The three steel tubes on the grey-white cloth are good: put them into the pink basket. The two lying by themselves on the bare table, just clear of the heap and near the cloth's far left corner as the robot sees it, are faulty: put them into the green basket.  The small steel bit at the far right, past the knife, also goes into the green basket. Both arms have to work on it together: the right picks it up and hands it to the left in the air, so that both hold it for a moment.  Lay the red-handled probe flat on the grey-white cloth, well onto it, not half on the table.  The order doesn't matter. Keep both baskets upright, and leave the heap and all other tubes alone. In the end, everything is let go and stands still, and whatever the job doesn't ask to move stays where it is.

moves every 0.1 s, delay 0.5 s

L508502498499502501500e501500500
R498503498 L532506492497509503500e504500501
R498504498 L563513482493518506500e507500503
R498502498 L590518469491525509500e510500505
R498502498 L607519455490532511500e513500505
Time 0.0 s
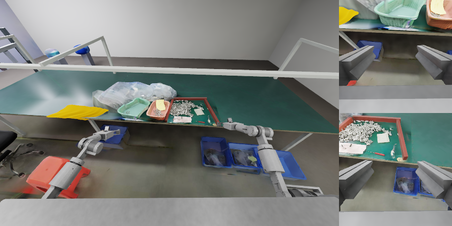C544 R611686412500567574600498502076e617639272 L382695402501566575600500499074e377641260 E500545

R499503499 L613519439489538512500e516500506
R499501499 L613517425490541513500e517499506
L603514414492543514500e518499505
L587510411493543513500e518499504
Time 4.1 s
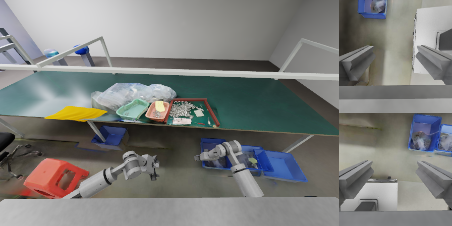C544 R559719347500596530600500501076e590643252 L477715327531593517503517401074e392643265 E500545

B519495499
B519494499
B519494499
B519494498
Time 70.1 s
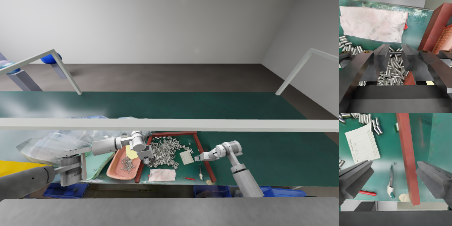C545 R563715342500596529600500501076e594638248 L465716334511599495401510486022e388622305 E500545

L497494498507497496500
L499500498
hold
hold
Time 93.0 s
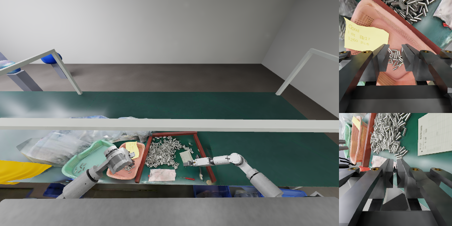C545 R529715333429568518570568519005e625639252 L433707339501595531550526417023e387639254 E500545

L506501500500500498500e500500499
L521506499500498494500e503500500
L541512497499495489500e507500501
L559515494497492484500e511500503
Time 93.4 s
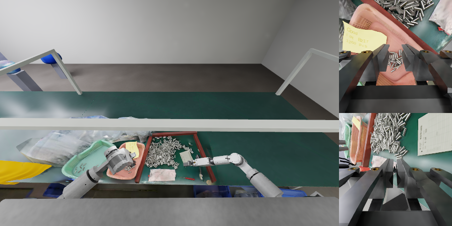C545 R529715333429568518570568519005e625639252 L434707338502595530550525417023e387639254 E500545

L571516491495490480500e514500503
L581514487493488477500e516500503
L586510483490485475500e517499503
L587507482488483474500e517499503
L585502481486482474500e518499503
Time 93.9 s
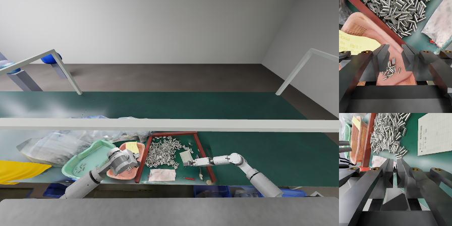C545 R529715333429568518570568519005e625639252 L445711338511595530558518421023e389639254 E500545

L576497481485483476500e517498503
L569494483484483478500e516498503
L557493487485484481500e514498502
L544492490488487485500e511498501
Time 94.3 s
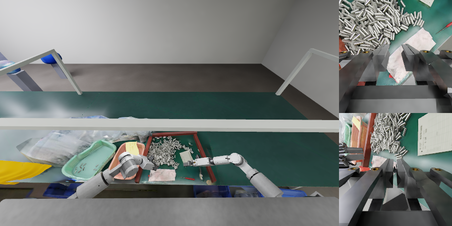C545 R529715333429568518570568519005e625639252 L480717332538589524575485436023e395639255 E500545

L532494493490490489500e508499501
L518496496494495493500e505499501
L506498499498498497500e501500500
hold
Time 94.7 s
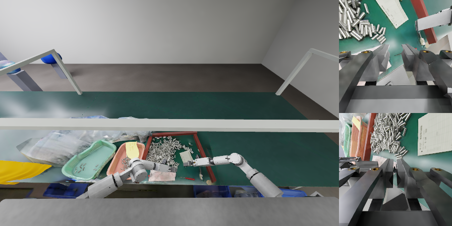C545 R529715333429568518570568519005e625639252 L512716325562576519577446465023e402639257 E500545

hold
hold
hold
L501499502
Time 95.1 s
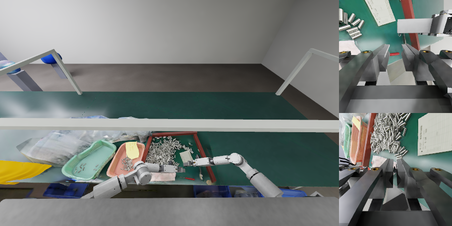C545 R529715333429568518570568519005e625639252 L523714322570569518571432482023e406638257 E500545

L502498504
L503499505e493499517
L503499504e490499521
L501499505
L501498504
L502498504
L502499502e493498515
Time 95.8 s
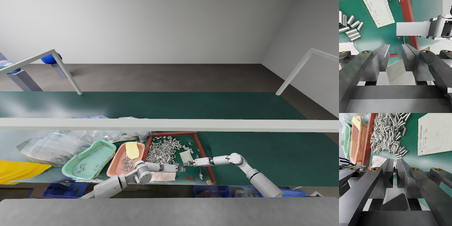C545 R529715333429568518570568519005e625639252 L525713323571568518571432483023e406638258 E500545

L502501501e492498517
L502503500
L502502501
L503502501
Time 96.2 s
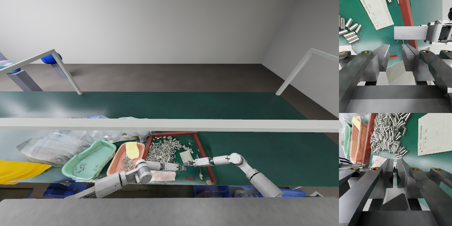C545 R529715333429568518570568519005e625639252 L525713325570568519571432482023e403638264 E500545

L503502501e497497512
L502502500e495497514
L502502500
L501501501
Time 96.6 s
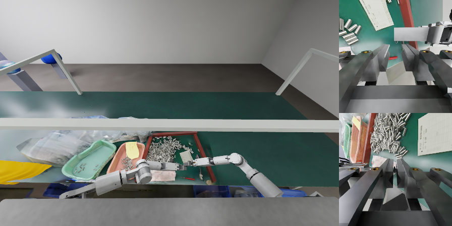C545 R529715333429568518570568519005e625639252 L526713326570569519571432482023e402637268 E500545

L502501501
L502501501e498497509
Le497498509
hold
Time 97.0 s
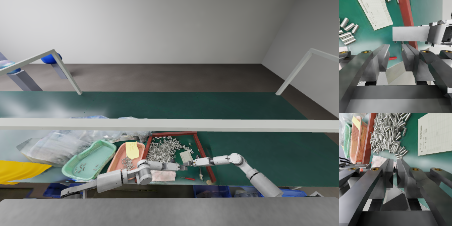C545 R529715333429568518570568519005e625639252 L527714326571568518571432482023e402636272 E500545

hold
hold
hold
hold
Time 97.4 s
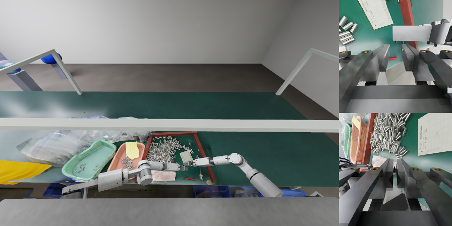C545 R529715333429568518570568519005e625639252 L528715326571568518571432483023e402636273 E500545

L500500501
L499500503
L500499503
L501501501
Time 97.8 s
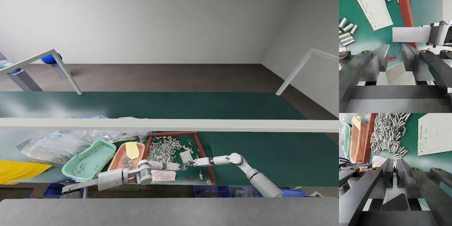C545 R529714333429568518570568519005e625639252 L528715326571568518571432482023e401636274 E500545

L502502500e499497510
L502502500e498497511
L502501502
L502502502
L502502501
hold
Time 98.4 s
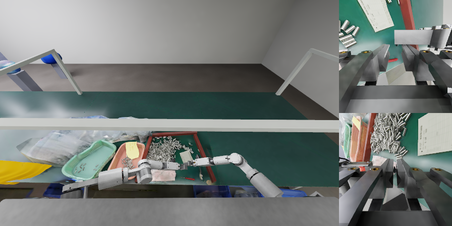C545 R529715333429568518570568519005e625639252 L528715327570569518571432483023e401635275 E500545

L501501500e499497508
L501501500500500500495e499497508
L501500500501501500495
L500500501500500500495
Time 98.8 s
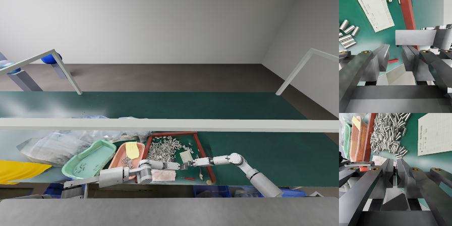C545 R529714333429568518570568519005e625639252 L528716328570569519571432483023e401634278 E500545

L500500500500500500495
L500500500500500500495
L500500500500500501495
L500500500500500500495
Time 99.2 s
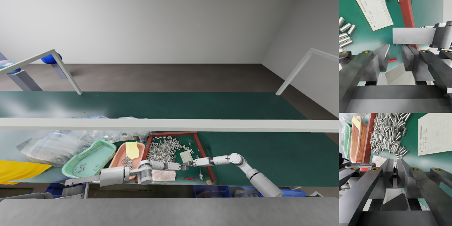C545 R529715333429568518570568519005e625639252 L530716327571568518571431483021e402634280 E500545

L500499500500500500495
L500499500500500500495
L500500500500500500495
L500500500500500500495
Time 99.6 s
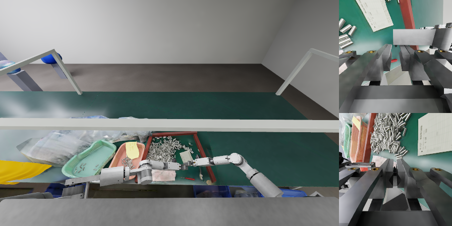C545 R529714333429568518570568519005e625639252 L529716327570569519571432483014e402634280 E500545

hold
hold
hold
L500500500500500500509
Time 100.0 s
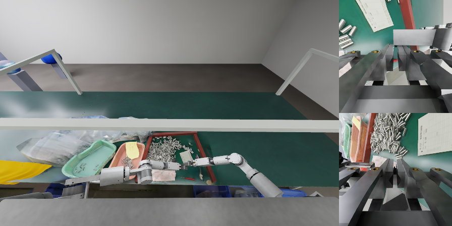C545 R529714333429568518570568519005e625639252 L529716327570568519571432482006e402634280 E500545

hold
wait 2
R500500500500500500522
R500500500500500500522
R500499500500500500517
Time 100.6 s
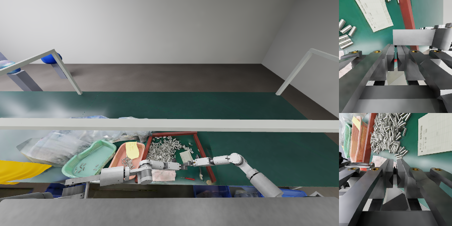C545 R529714333429568518570568519005e625639252 L529716327571568519571432482004e402634280 E500545

hold
hold
hold
hold
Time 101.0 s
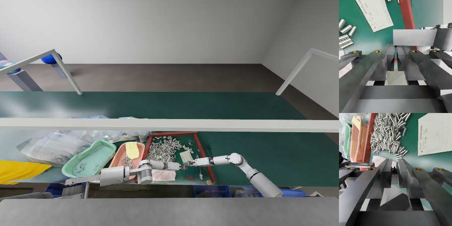C545 R529714333429568518570568519017e625639252 L529716327570568519571432482004e402634280 E500545

R502497503
R504494506
R507493505
R508491504
R509490503
R508491503
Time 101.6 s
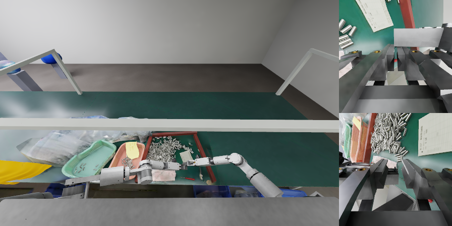C545 R529714333429568518570568519026e625639252 L529716327570568519571432482004e402634280 E500545

R505495502
R502499500
hold
hold
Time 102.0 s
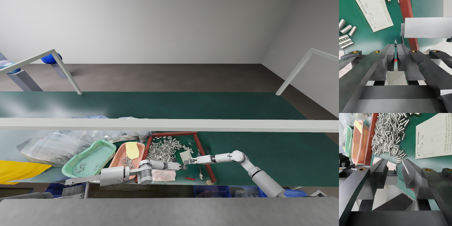C545 R532711336429568518570568519026e627639253 L529716327570568519571432482004e402634280 E500545

hold
L493500503500499501500e496500499
L473501513499495502500e483503496
L445503527499491504500e467505490
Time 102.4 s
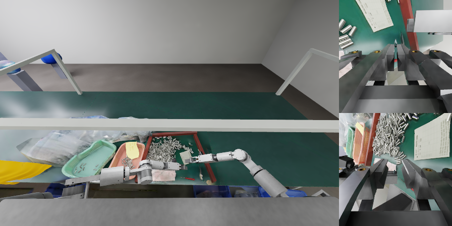C545 R533709337429568519570568520026e629638253 L529716327570568519571432482004e401634280 E500545

L417502539499487507500e454505485
L392497548500482509500e444502480
L373489554503480510500e437498475
L358480554505479512500e436493472
L350471548506479513500e438488472
L353462541507480514500e443484473
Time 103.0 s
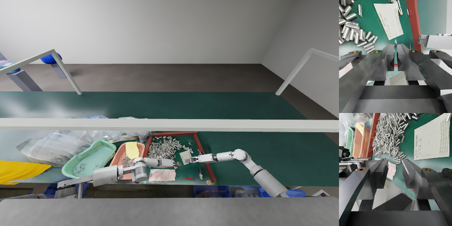C545 R533709337429568518570568520026e629638253 L513716336566571525575435490004e391635277 E500545

L371458530507482513500e453483477
L403464518506487510500e465485483
L442476510504492506500e479490490
L478491503501497502500e492496496
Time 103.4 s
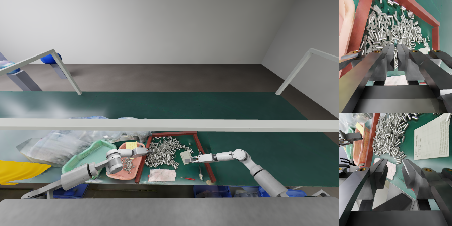C545 R533709337429568518570568520026e629638253 L457709359543578545584447511005e366634267 E500545

L496498501
hold
hold
hold
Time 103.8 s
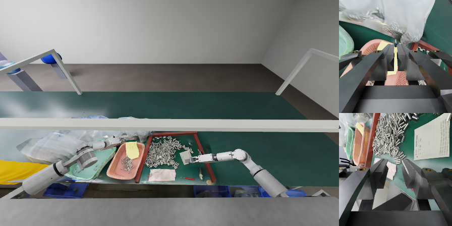C545 R533709337429568518570568520026e629638253 L409693370518578560587460527005e348628258 E500545

L469520493495492502500e501501493
L402563468483474506500e503503478
L359590433475462509500e505504468
L415553451485477506500e503502479
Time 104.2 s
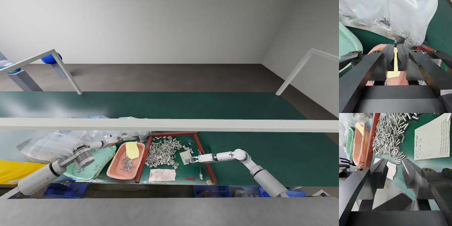C545 R533709337429568518570568520026e629638253 L406692371516578560587460528005e346627257 E500545

L453530462490486503500e502501487
L474516479494492501500e501501494
L493504493
hold
hold
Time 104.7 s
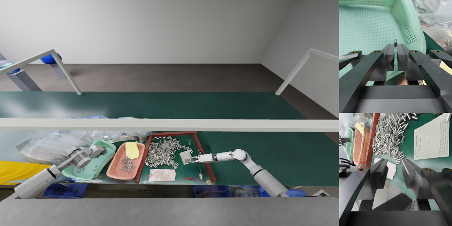C545 R533709336429568518570568520026e629638253 L367716354490590541573479565005e347628249 E500545

hold
hold
L500504500493500497500
L500507500486500494500
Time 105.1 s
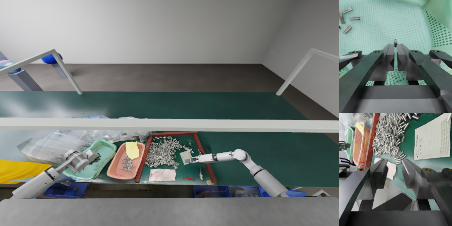C545 R533709336429568518570568520026e629638253 L358722346485593533567485573005e348628247 E500545

L499507503484500493500
L499510502485499493500
L500511502488499494500
L500511501490500495500
L500511501493500497500
L501512502495499498500
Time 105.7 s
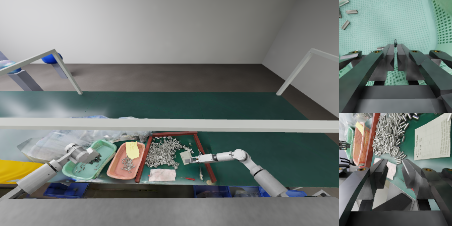C545 R533709336429568518570568520026e629638253 L359725346491597520566491574005e346627256 E500545

L501506502498500499519
L500500502500500500519
L500500500500500500514
hold
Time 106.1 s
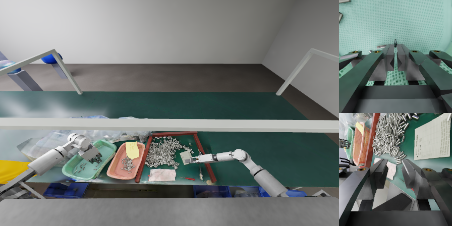C545 R533709336429568518570568520026e629638253 L358730346498600503566499575005e347626270 E500545

hold
hold
hold
L500495500
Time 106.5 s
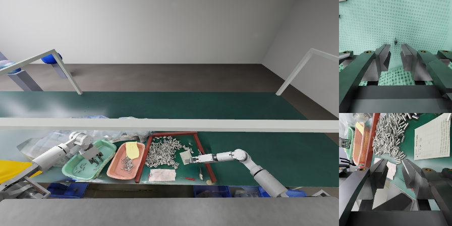C545 R533709336429568518570568520026e629638253 L357732346499600500565501576020e348625274 E500545

L500489500501500500500
L500488500502500501500
L500488500502500501500
L500488499503500501519
L499488499503500502519
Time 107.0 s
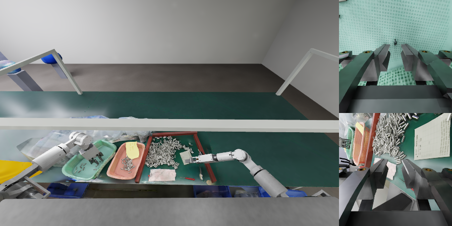C545 R533709336429568518570568520026e629638253 L357731346499600500565500576021e348625274 E500545

L498489499504500502514
L499488500505500502500
L499488499505500502500
L499488499505500503500
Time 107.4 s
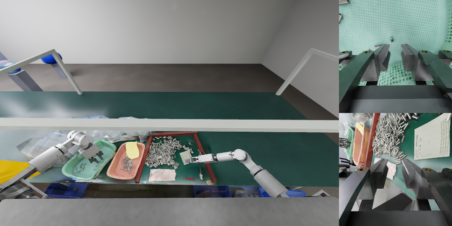C545 R533709336429568518570568520026e629638253 L359726347499600503566498575024e346625271 E500545

L499489499507500504500
L499489500508500504500
L499489499510500504500
L499488500512500505500
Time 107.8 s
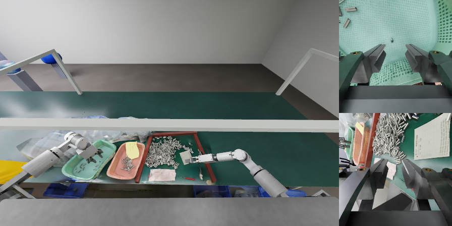C545 R533709336429568518570568520026e629638253 L359721347496599509566495575038e344625266 E500545

L500494498507501503500
L500499498
hold
hold
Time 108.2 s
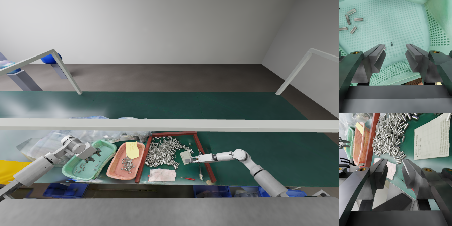C545 R533709336429568518570568519026e629638253 L357716348490597521566490575038e343625258 E500545

hold
R495503494502495498500e499500503
R485511478507482492500e495501511
R480521461513467484500e491502520
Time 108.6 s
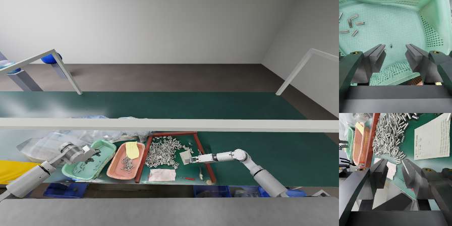C545 R533709336429568518570568520026e629638254 L358714347487595529566487574038e343626251 E500545

R486528455518457478500e488501527
R500531462521452474500e486500531
R514529476522451473500e485499534
R524523493520456474500e487498532
R525514505516467479500e489497525
R517506509511480487500e494498515
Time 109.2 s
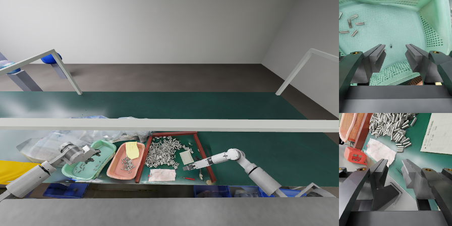C545 R528716324438578505568551553026e627639259 L358714347487595529566487574038e343626251 E500545

R507502505504493495500e498499506
hold
hold
hold
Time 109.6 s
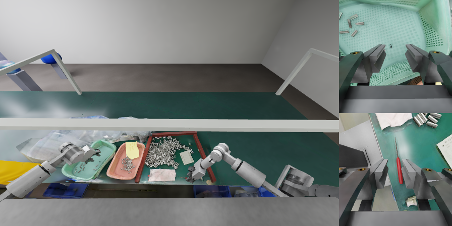C545 R535727315472596500526508596026e621638271 L358714347487595529566487574038e343626251 E500545

hold
R500504499500500500508
R499508497500501500508
R499510497500502500506
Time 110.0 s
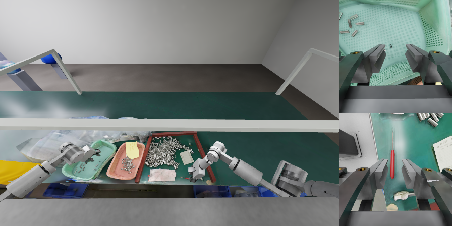C545 R538728317479598503515500599026e620638274 L358714347487595529566487574038e343626251 E500545

R499511496
R500509498
R500508499
R500506500
R500504500
R500503500
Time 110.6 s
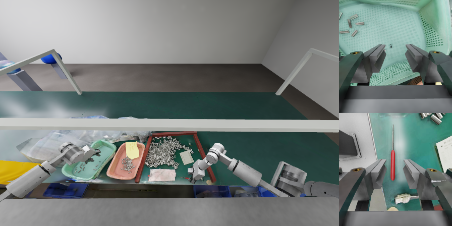C545 R537731317479598504516500599033e619638274 L358714347487595529566487574038e343626251 E500545

R500503500
R500501500500500500495
R500500500500500500495
R500500500500500500491
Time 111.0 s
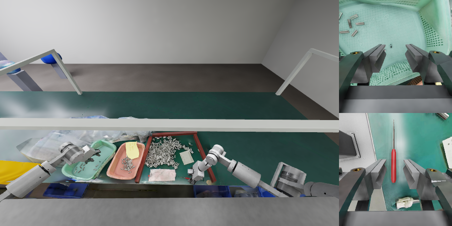C545 R537734316479598504517500599033e619638273 L358714347487595529566487574038e343626251 E500545

R500500500500500500491
R500500499500500500491
R500500500500500500491
R500500500500500500492
